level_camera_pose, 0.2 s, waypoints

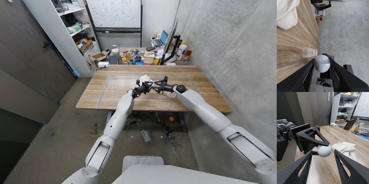R 139 535 503, -90 17 41, 42 0 91, 62. L 118 539 516, 81 9 57, 8 -100 5, 42. Camera 715, 0 78 63, 100 0 0
R535634376410517541542500591062 L530635379581509557508400505042

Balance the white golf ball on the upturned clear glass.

R531634378411517542543500590064 L530635379581509557508400505000
